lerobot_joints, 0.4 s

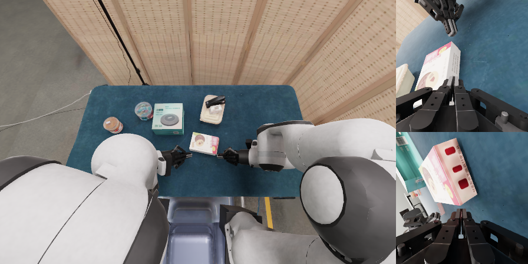R joints -5 13 -1 -158 83 122 -101, 327 -122 61, 8 83 -55, -43 -47 -77, 2. L joints -81 21 64 -168 -125 107 165, 315 50 67, 32 -80 -51, -80 6 -60, 1. Camera 149 -20 833, 36 4 -93, 9 -100 0
{"right_j1.pos": -5.2, "right_j2.pos": 12.6, "right_j3.pos": -1.1, "right_j4.pos": -157.8, "right_j5.pos": 83.1, "right_j6.pos": 122.4, "right_j7.pos": -100.8, "right_grip.pos": 2, "left_j1.pos": -81.0, "left_j2.pos": 21.0, "left_j3.pos": 64.3, "left_j4.pos": -168.1, "left_j5.pos": -124.9, "left_j6.pos": 107.4, "left_j7.pos": 165.0, "left_grip.pos": 2}

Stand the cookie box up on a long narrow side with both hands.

{"right_j1.pos": -3.6, "right_j2.pos": 10.9, "right_j3.pos": -1.2, "right_j4.pos": -157.2, "right_j5.pos": 80.2, "right_j6.pos": 124.9, "right_j7.pos": -86.5, "right_grip.pos": 1, "left_j1.pos": -82.8, "left_j2.pos": 16.1, "left_j3.pos": 66.3, "left_j4.pos": -167.8, "left_j5.pos": -124.4, "left_j6.pos": 115.2, "left_j7.pos": 153.4, "left_grip.pos": 1}
